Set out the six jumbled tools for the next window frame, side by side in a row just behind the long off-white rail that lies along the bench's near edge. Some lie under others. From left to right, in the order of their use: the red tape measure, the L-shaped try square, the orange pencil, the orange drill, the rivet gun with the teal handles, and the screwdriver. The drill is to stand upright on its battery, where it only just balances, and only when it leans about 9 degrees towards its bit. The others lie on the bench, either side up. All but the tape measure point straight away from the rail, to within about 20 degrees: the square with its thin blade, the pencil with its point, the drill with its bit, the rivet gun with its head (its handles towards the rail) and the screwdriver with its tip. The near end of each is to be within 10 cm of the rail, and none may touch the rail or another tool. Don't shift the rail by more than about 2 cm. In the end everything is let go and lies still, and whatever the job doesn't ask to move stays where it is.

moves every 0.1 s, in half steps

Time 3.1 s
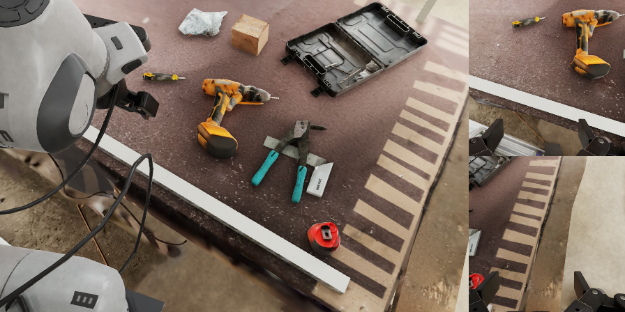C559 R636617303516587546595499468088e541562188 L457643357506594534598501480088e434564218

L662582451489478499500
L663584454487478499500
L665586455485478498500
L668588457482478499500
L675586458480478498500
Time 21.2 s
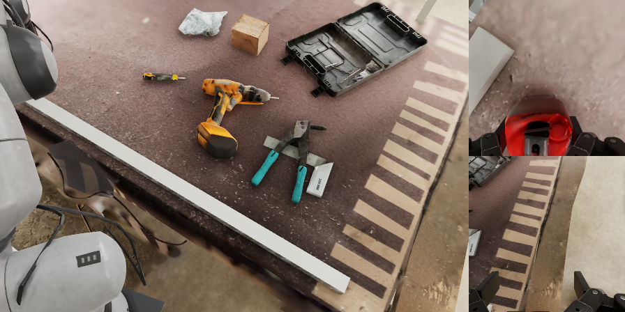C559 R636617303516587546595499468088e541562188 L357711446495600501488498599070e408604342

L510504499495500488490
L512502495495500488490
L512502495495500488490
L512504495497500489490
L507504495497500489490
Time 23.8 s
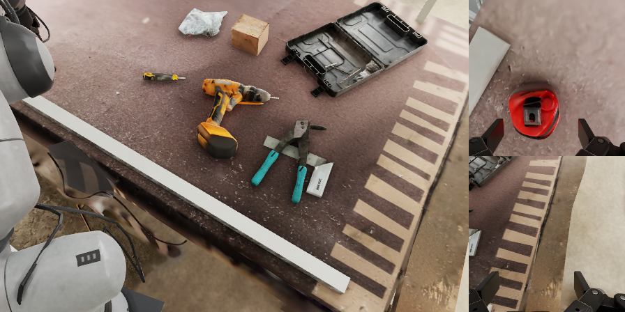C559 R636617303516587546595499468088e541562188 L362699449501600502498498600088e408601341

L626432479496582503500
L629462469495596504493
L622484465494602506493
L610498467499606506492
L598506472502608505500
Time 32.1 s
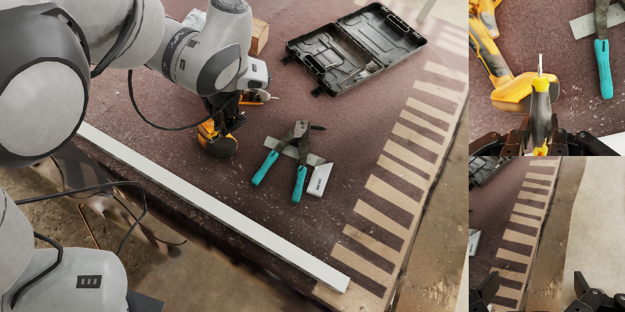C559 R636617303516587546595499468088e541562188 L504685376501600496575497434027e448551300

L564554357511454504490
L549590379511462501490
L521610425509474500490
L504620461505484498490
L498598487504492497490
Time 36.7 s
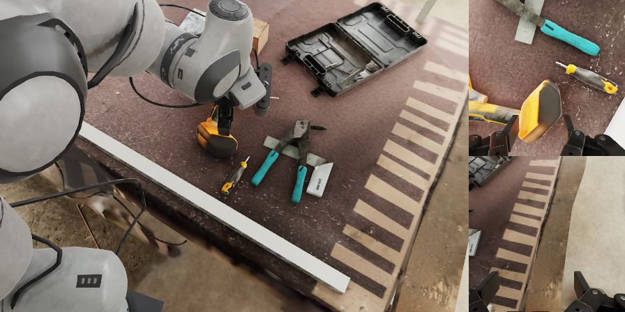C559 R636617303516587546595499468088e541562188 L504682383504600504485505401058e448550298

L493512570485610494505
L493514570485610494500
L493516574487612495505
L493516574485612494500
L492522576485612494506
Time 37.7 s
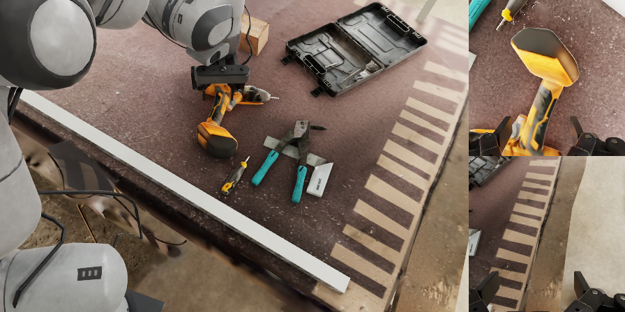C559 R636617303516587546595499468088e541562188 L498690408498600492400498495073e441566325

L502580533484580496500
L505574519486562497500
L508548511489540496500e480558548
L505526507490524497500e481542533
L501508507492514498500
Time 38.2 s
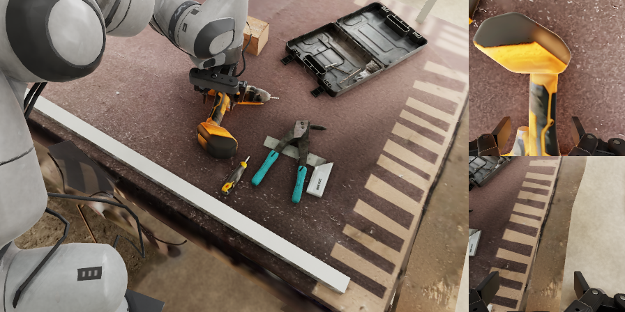C559 R636617303516587546595499468088e541562188 L499701411496599489403499524075e439575334

L494500506492510498500
L493498505492508498500
L492500502492506498500
L494502503495504497500
L496504503
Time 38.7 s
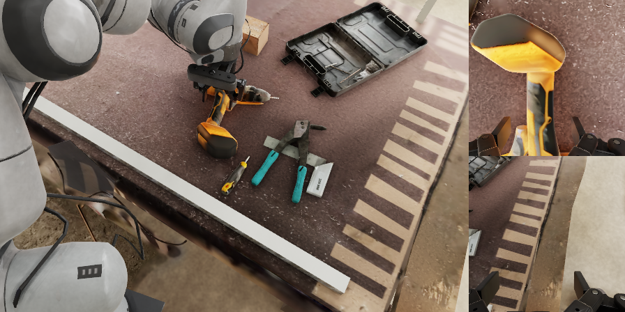C559 R636617303516587546595499468088e541562188 L498700411496599487404500527075e438576335

L500506500
L503502499
L504500497
L503498499
hold
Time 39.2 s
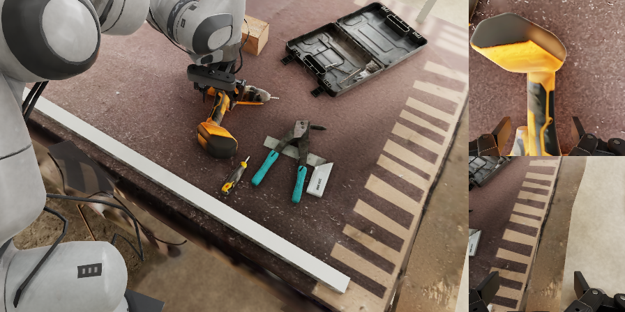C559 R636617303516587546595499468088e541562188 L498701411497599486404501528075e437578336

hold
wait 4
L499492502484500507500
L499488506468500512500
L505504507465500510500
L517528507466500504500e522598558
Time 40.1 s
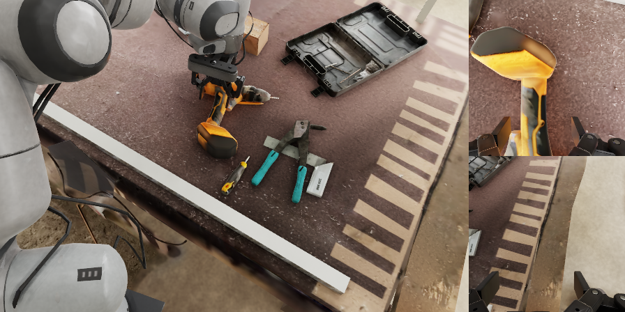C559 R636617303516587546595499468088e541562188 L496698411489596475404496528075e439582338

L520548502476498498500e506588551
L517556498484498496500
L510554499491498495500
L507544495496498495500
L507536495e475536516
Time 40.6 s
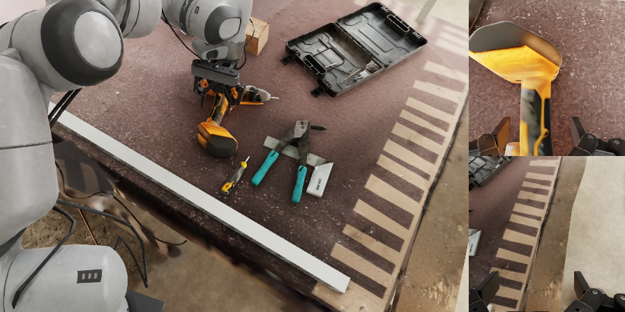C559 R636617303516587546595499468088e541562188 L496706410488594467404498529075e440591344

L507532495e472532514
L507524495498496495500
L506518494498494495500
L506512497497494496500
L508506498
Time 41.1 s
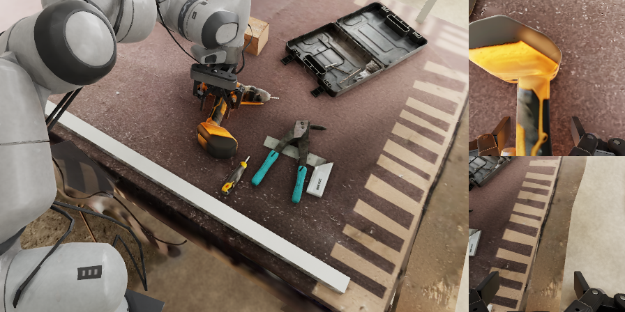C559 R636617303516587546595499468088e541562188 L496709409489594467404500530075e438594345

L510504499
L510502499
L505504498501496498460
L503504499501498498460
L500504500501500498460
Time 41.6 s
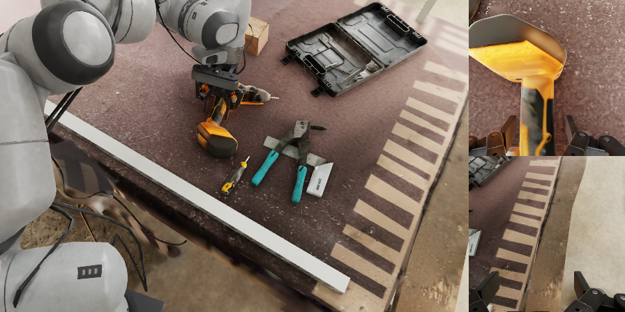C559 R636617303516587546595499468088e541562188 L497710409490594466404500528058e437595346

L501502498501500498460
L503502499500500500460
L500502500500500500460
L500502500500500500460
L500502500500500500460
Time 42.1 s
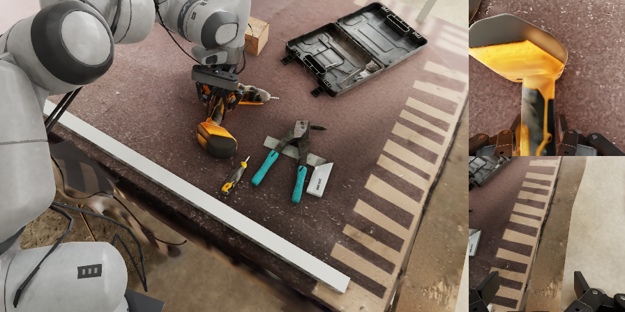C559 R636617303516587546595499468088e541562188 L497710409491594466404501528046e436595346

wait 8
L500492500e485508503
L500484500e481506501
L500462500
L500440500
L500398500
L500354500
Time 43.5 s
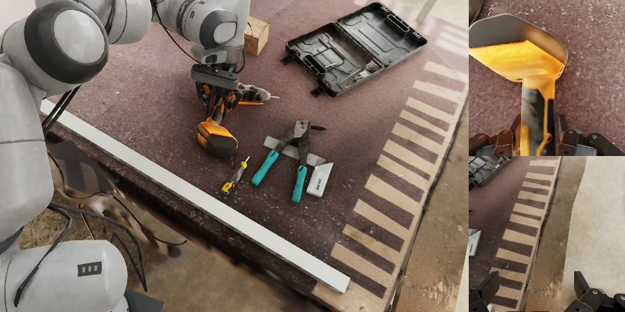C559 R636617303516587546595499468088e541562188 L498708409492594466404502527046e434595345

L499322502511494501490
L495300504523488504490e465382435
L483310497537478507490e458354408
L471330486547472510490
L452366480556468515490
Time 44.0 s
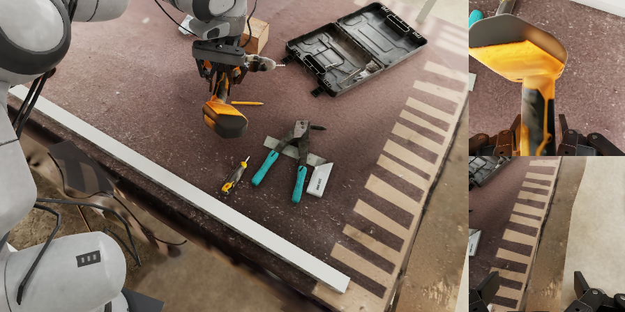C559 R636617303516587546595499468088e541562188 L499684412497598480401500515046e429581337

L438392475560466520490
L426414473562466525490
L421424474562464528490
L419430478564464533490
L420432483566464534490
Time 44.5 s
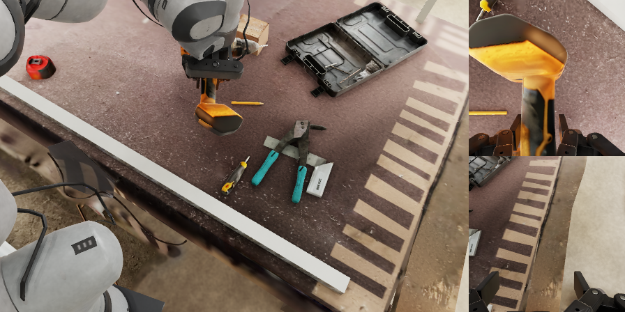C559 R636617303516587546595499468088e541562188 L489677408488599509401489489046e428561318

L422432488566464537490
L423432494565464539490
L422430500564464540490
L427430507564466540490
L433428513563466542490
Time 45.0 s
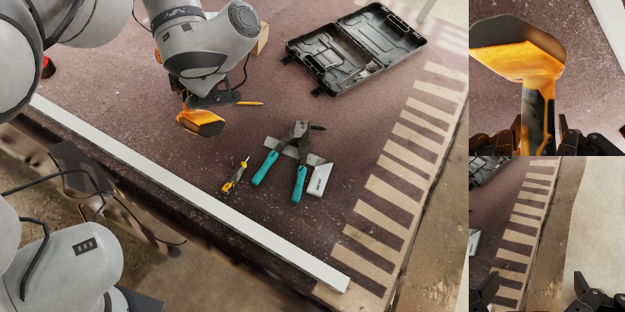C559 R636617303516587546595499468088e541562188 L476677403463587532411477461046e437553306

L433428513562466546490
L430426514560466549490
L432428515559466551490
L432432515556466552490
L432438515553466553490
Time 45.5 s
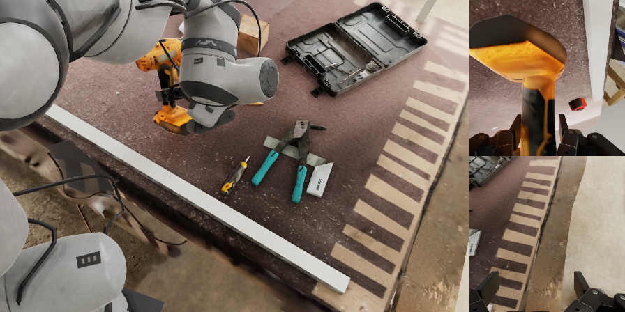C559 R636617303516587546595499468088e541562188 L463675399433562541431469435046e442555309

L429448516547468551490
L427454516544468552490
L440462521534476542490e530544560
L453468522528484532490e526536544
L475464525521492523490
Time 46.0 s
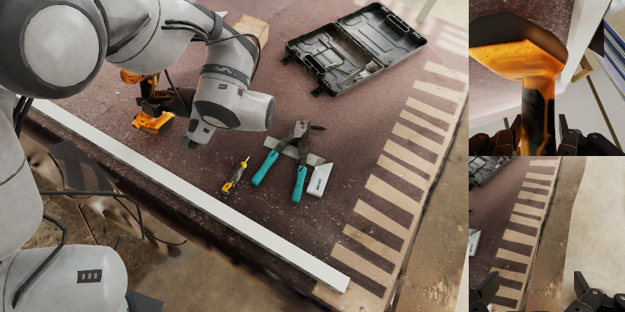C559 R636617303516587546595499468088e541562188 L450679398415538537450468419046e445563322

L488466521515496515490
L495474518509498512490
L496484519508500511490
L497484517507500508490
L500484516507500508490
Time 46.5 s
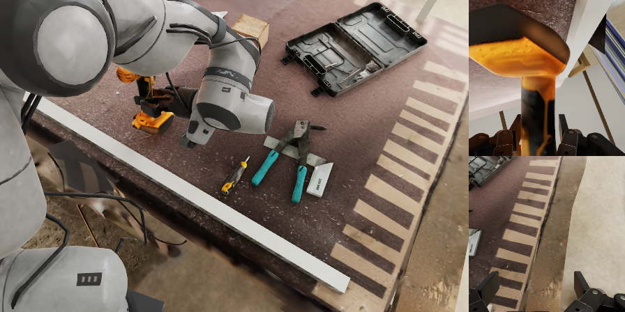C559 R636617303516587546595499468088e541562188 L449679399414534537452469418046e446565324

L501486514505500507490
L501486514506500506490
L504486514504500505490
L504486514504500505490
L504486514504502505490
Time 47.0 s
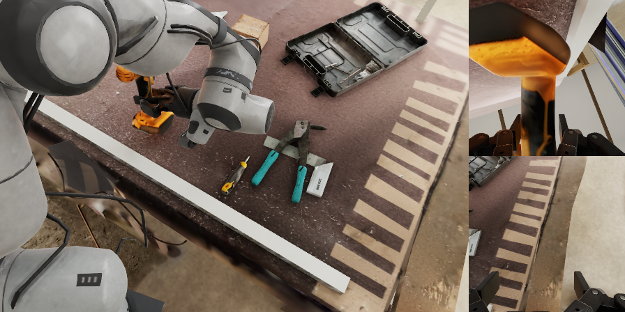C559 R636617303516587546595499468088e541562188 L449679399413532537453469417046e446566325

L505486512
L504486509
L503486506
L501486503
L501486503
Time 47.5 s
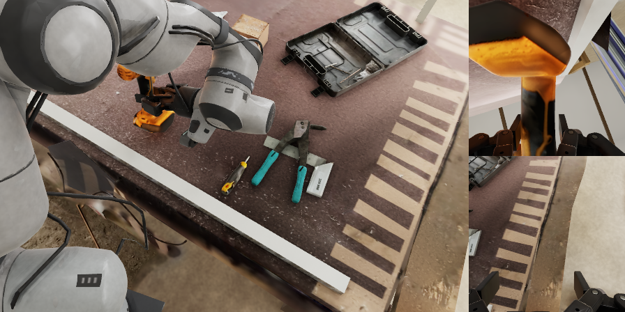C559 R636617303516587546595499468088e541562188 L449679400413531538453470417046e447567326

L500486500
L498486499
L498486499
L498486499
L498486499
L498486499
L498486499
L498484499504502509490
L497482498507504516490
L497480498511506522490
L496486495512506523490
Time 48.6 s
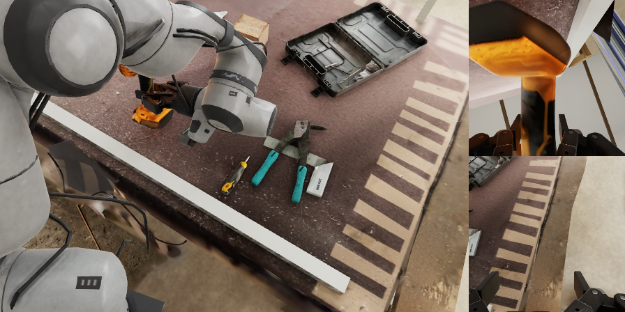C559 R636617303516587546595499468088e541562188 L450675401412525541453470417046e448567326

L495496493508504518490
L494504490505502512490
L491508491502500508490
L490508494502498505490
L490506494
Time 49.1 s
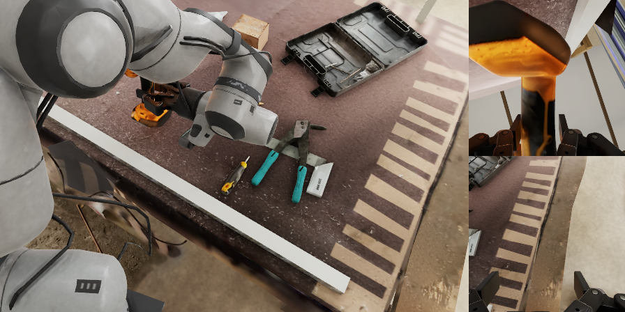C559 R636617303516587546595499468088e541562188 L450674401412520543452471417046e450568326

L490506494
L492508493
L496508495
L499504497
hold
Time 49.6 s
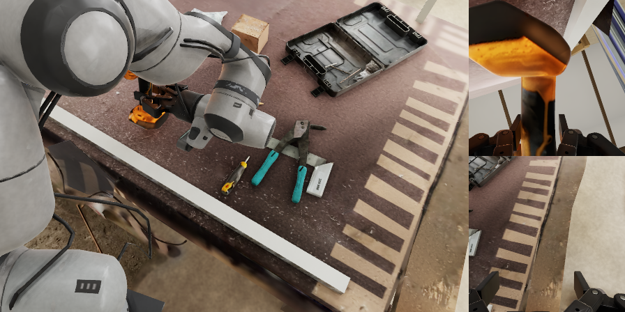C559 R636617303516587546595499468088e541562188 L449676400411518543454470417046e450569328

hold
L502496501
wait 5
L499504502
L500510500
L500514500
L500520500
L500526500
L500528500
L502524501
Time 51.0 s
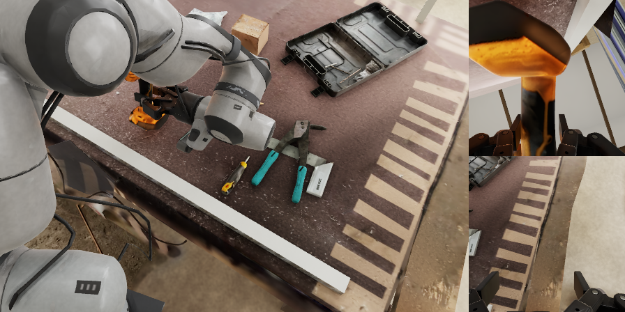C559 R636617303516587546595499468088e541562188 L449677400411518543454470417046e450570328

L501520503
L501514503
L501510503
L502510501498500499514
L502512501498500499513
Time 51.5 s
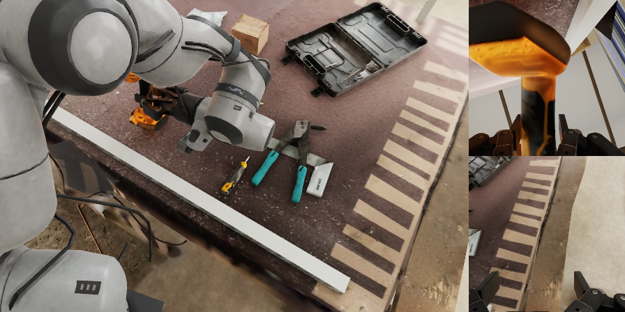C559 R636617303516587546595499468088e541562188 L449677400411517543454470416049e450571329

L502510501498500499513
L502520497496500495507
L503542490490500492500
L501550487489500491500
L501550487489500491500
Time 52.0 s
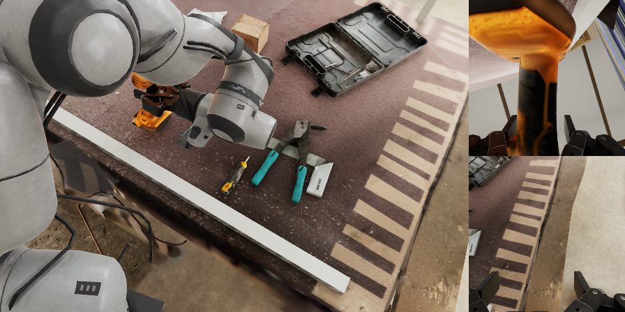C559 R636617303516587546595499468088e541562188 L449675402411515544454472416059e451571329

L498542487490500492500
L496526491494498494500
L496512495
L497502498
hold
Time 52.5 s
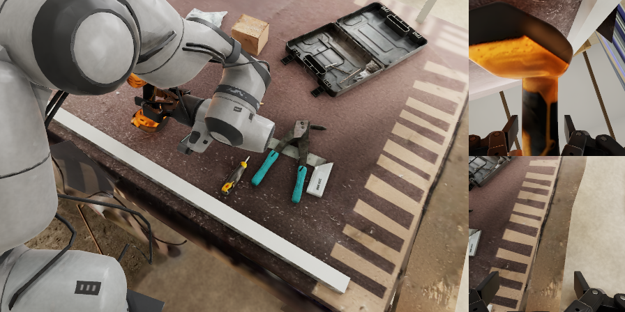C559 R636617303516587546595499468088e541562188 L449680400412519543453470417059e451572330

L499496502
L500496500
L502494501
L502494501
L502494501
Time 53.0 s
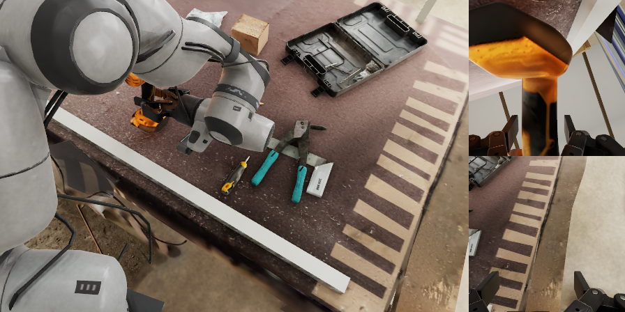C559 R636617303516587546595499468088e541562188 L449680400412519543453470417059e450572330

L502496501
hold
hold
hold
hold
L500500500500500500522
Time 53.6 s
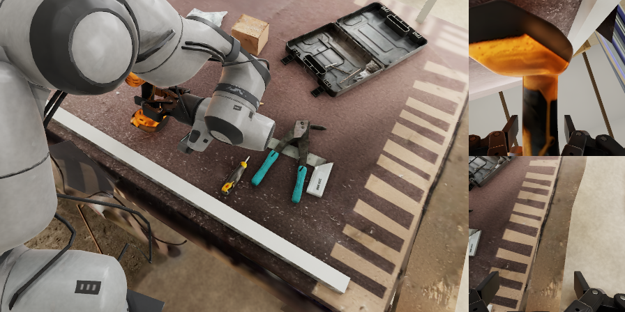C559 R636617303516587546595499468088e541562188 L449679400412519543453470417060e450571330

L501500498500500500522
L510498494500500500519
L519498490500500500510
L531496485497500496500
L538494482497500494500
